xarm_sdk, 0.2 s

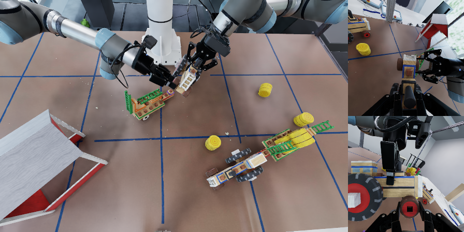R 433 52 221, 39 84 -37, 86 -21 46, 52. L 377 126 235, 22 -48 -85, -34 -85 40, 32. Camera 803 5 700, -42 7 -90, 6 100 5
right.set_servo_cartesian([432.6, 52.1, 220.8, 128.5, -54.1, 122.1])
right.set_gripper_position(501)
left.set_servo_cartesian([376.6, 125.6, 235.4, 155.0, -20.6, -12.6])
left.set_gripper_position(314)

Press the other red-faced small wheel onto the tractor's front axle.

right.set_servo_cartesian([434.4, 54.6, 219.7, 128.6, -54.1, 122.0])
right.set_gripper_position(408)
left.set_servo_cartesian([376.7, 125.4, 235.6, 154.9, -20.7, -12.6])
left.set_gripper_position(218)
